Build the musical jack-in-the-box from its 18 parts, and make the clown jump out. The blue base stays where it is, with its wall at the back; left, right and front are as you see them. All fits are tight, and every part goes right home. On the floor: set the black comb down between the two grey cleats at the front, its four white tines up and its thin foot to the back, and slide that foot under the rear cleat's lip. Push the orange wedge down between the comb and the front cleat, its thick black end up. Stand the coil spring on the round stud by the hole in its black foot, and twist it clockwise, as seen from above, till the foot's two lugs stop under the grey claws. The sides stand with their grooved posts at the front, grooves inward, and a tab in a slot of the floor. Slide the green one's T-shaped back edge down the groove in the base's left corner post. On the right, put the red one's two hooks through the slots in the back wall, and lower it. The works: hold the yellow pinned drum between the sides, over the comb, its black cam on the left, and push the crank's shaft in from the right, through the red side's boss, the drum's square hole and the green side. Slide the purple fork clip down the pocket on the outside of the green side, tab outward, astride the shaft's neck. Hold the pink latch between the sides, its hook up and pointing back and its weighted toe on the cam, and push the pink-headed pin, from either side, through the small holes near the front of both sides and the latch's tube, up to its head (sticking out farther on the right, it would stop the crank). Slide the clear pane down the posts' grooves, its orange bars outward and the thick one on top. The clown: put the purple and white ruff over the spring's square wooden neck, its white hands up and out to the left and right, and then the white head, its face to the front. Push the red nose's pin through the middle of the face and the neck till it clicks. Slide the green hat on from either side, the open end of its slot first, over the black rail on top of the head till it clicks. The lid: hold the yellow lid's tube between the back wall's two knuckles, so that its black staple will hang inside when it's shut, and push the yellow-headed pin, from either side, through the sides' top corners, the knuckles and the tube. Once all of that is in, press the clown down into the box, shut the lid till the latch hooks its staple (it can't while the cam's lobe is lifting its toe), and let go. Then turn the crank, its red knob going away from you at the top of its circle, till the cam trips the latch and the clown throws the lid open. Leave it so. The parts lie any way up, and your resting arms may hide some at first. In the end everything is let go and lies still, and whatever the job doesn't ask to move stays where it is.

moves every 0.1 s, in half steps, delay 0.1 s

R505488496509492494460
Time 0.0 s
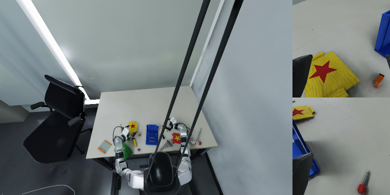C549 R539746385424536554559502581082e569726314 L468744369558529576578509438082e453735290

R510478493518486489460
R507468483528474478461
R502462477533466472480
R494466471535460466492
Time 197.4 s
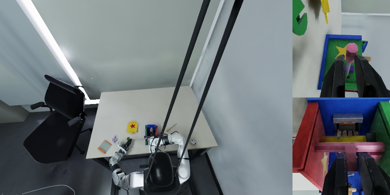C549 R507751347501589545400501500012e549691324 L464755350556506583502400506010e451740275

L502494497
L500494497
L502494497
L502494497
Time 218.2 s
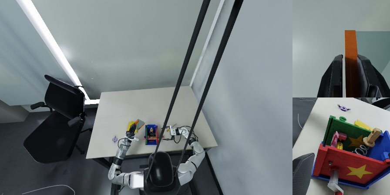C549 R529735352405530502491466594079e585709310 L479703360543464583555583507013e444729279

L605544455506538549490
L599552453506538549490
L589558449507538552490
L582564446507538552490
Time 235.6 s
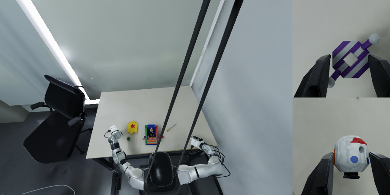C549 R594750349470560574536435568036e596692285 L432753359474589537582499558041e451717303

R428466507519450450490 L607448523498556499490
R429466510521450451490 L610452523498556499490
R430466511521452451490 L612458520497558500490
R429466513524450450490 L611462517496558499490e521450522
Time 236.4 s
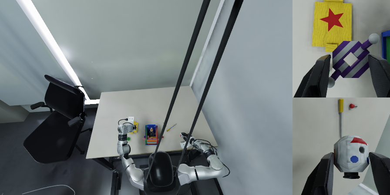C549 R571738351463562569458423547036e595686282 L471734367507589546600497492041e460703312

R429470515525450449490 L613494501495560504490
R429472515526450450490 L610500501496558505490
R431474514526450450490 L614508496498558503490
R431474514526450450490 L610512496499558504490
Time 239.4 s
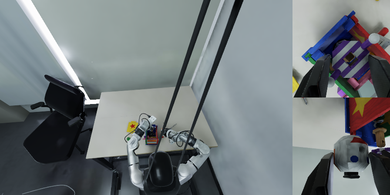C549 R532729358463570561415500448036e586692308 L509734366532590530572497431041e476692317

L504506501
L504510501
L503514500
L502516497
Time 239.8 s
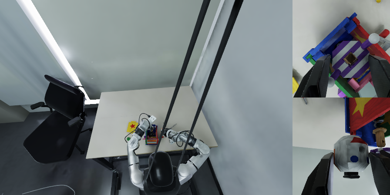C549 R532729358463570561415500448036e586692308 L509735367533589531573497431041e477692317

L502516497
L504514498
L502514497
L501516498
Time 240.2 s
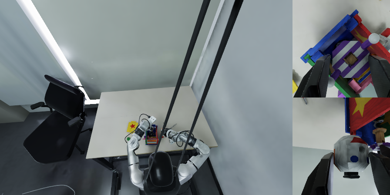C549 R532729358463570561415500448036e586692308 L509737367532590531573497431041e476694317

L501518498
L501518498
L501520498
L501514498
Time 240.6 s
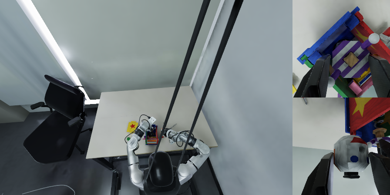C549 R532729358463570561415500448036e586692308 L509740367532590530573497431041e475695317

L501512498
L501514498
L501512498
L501510498
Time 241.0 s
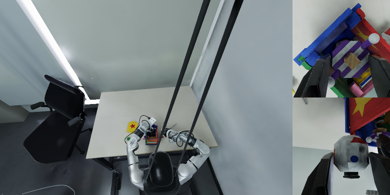C549 R532729358463570561415500448036e586692308 L509742367532590530573497431041e475697317

L501510498
L501512498
L501510498
L501506498
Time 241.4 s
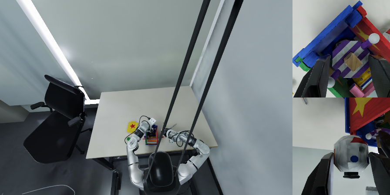C549 R532729358463570561415500448036e586692308 L509744367532590530573497431041e475698317

L501504498
L501504498
L501504498
hold
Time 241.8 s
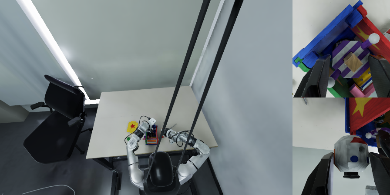C549 R532729358463570561415500448036e586692308 L509744367532590530573497431041e475698317

hold
hold
L500500500500500500514
L500500500500500500506
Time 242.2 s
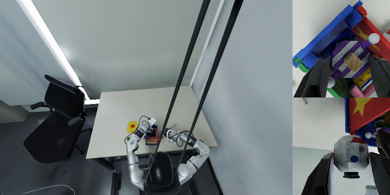C549 R532729358463570561415500448036e586692308 L509744367533590531573497431043e474698317

L494486495
L490468490
L482444480
L482428474
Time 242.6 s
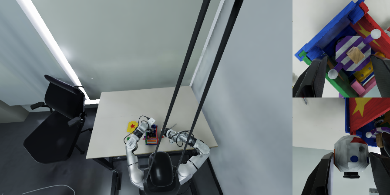C549 R532729358463570561415500448036e586692308 L507741366532590531573497432048e472697317

L482446474507502490500
L485470477516504482500
L483482475528508468500
L489474475541512461500
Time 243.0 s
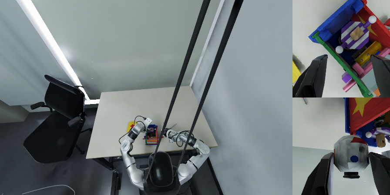C549 R532729358463570561415500448036e586692308 L500735362536586535574496433048e462696312

R488496503 L494468474549514454500
R474492508 L503460475554516450500
R455490514 L499464477554514450500
R447494518 L504464478555514451500
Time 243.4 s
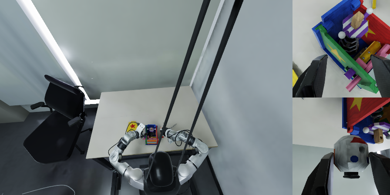C549 R528728359462569562415501447036e583692311 L495736357556565551571493430048e446707299

R440500521 L503466482557512452500
R442502525 L500468483557510452500
R442508525 L499476482557508452500
R443514528 L497482480557508452500
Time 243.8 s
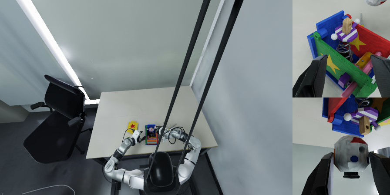C549 R516727362462570561416501446036e574693318 L494736353573531561566493425048e440715285

R459514522 L498484486550506462500
R475510521503506500490 L495490489541502471500
R490506517503504500490 L495490494525502486500
R490504510 L495492496512500494500
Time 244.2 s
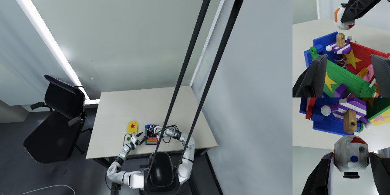C549 R508730365462570560415500447036e566694322 L494736351577498563563497423048e442725281

R497502508 L497492498
R498498503 L498494499
L498496499
L500496497
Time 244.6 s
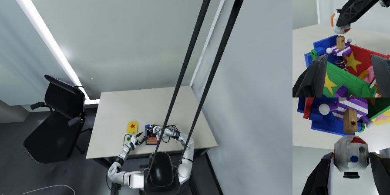C549 R507730366463570561415500448036e565695322 L494735351577495563563498422048e443727281

L500496497
hold
hold
hold
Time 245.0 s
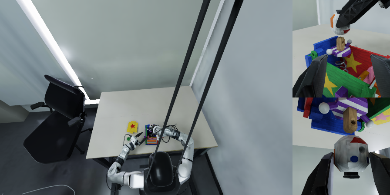C549 R507730366463570561415501448036e565694322 L494735350577495563563499422048e443727280

hold
hold
R500504500502502501508
R500506497
R500510497503504500500
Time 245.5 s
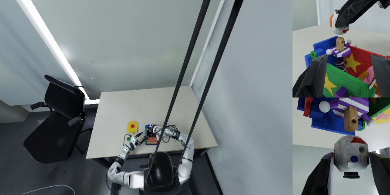C549 R507730367463569562414500448036e565694322 L494735350578495563563499422048e443727280

R501512496
R501514498
R501514498
R503514500
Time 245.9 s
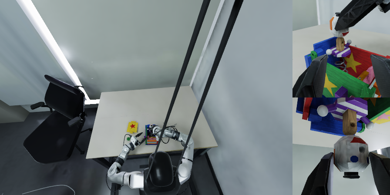C549 R507731366464569563414501450036e565696322 L494735350578495563563499422048e443727280

R501514498
R501516498
R501516498
R501520498
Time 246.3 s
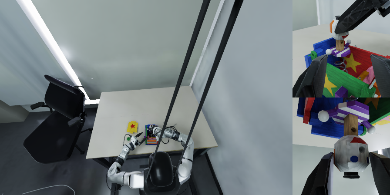C549 R507733367464568564413502450036e565697322 L494735350578495563563499422048e443727280

R501522498
R501522498
R501522498
R501520498
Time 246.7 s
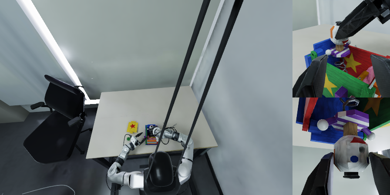C549 R507735366464568564413502450036e565698322 L494735350578495563563499422048e443727280

R501516498
R501516498
R500516497
R500518497
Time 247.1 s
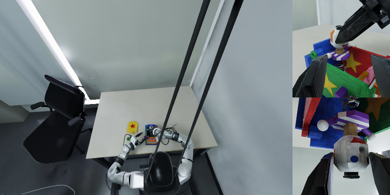C549 R507737366464568564414502450036e565699322 L494735350578495563563499422048e443727280

R500514497
R500510497
R501508498
R501506498
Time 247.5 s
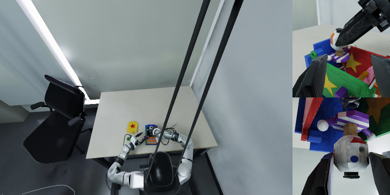C549 R507738366465568564414502450036e565700323 L494735350578495563563499422048e443727280

R500506497
R500504497
hold
hold
